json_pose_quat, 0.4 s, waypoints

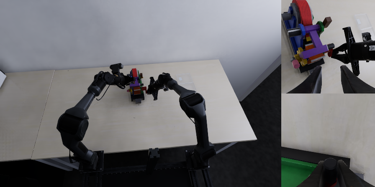R 443 -46 60, 19 37 -91, -96 -12 -25, 15. L 401 84 247, 47 -50 -73, -23 -87 45, 26. Camera -173 20 1005, 54 0 -84, -2 -100 -1
{"right": {"position": [0.443, -0.046, 0.060], "rotation": [0.209, -0.748, 0.628, 0.048], "gripper": 0.015}, "left": {"position": [0.401, 0.084, 0.247], "rotation": [0.254, 0.929, -0.051, 0.265], "gripper": 0.026}}

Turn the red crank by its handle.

{"right": {"position": [0.445, -0.046, 0.059], "rotation": [0.211, -0.746, 0.630, 0.044], "gripper": 0.000}, "left": {"gripper": 0.025}}
